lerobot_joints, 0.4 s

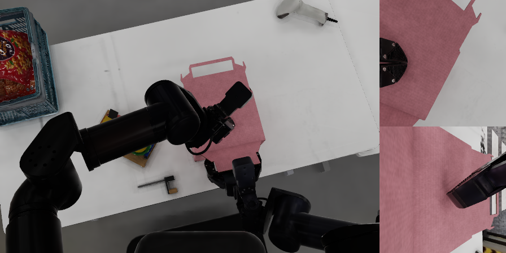R joints 6 -45 59 -109 -44 -8 -55, 320 -167 68, 81 -3 -58, -3 -100 0, 96. L joints -72 5 -95 -81 93 51 28, 382 -178 145, 20 -39 -90, -89 -46 1, 0. Camera 140 -7 1170, 24 -6 -97, -25 -97 0
{"right_j1.pos": 5.7, "right_j2.pos": -44.8, "right_j3.pos": 59.2, "right_j4.pos": -108.7, "right_j5.pos": -44.4, "right_j6.pos": -7.8, "right_j7.pos": -54.9, "right_grip.pos": 100, "left_j1.pos": -71.8, "left_j2.pos": 4.5, "left_j3.pos": -95.0, "left_j4.pos": -81.2, "left_j5.pos": 92.8, "left_j6.pos": 50.7, "left_j7.pos": 27.6, "left_grip.pos": 0}

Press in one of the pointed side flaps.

{"right_j1.pos": 5.6, "right_j2.pos": -44.7, "right_j3.pos": 59.0, "right_j4.pos": -108.5, "right_j5.pos": -44.1, "right_j6.pos": -8.2, "right_j7.pos": -55.0, "right_grip.pos": 100, "left_j1.pos": -71.6, "left_j2.pos": 4.5, "left_j3.pos": -95.5, "left_j4.pos": -80.7, "left_j5.pos": 92.9, "left_j6.pos": 51.2, "left_j7.pos": 27.5, "left_grip.pos": 0}
